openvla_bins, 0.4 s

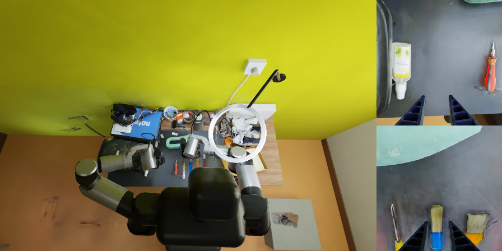R 21 233 1286, -1 36 93, 100 -1 1, 25. L -201 227 1150, -1 23 97, 100 2 1, 29. Camera 1308, 1 -36 -93

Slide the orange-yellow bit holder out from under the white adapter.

156 101 115 132 147 170 126 128 128 128 128 128 128 72
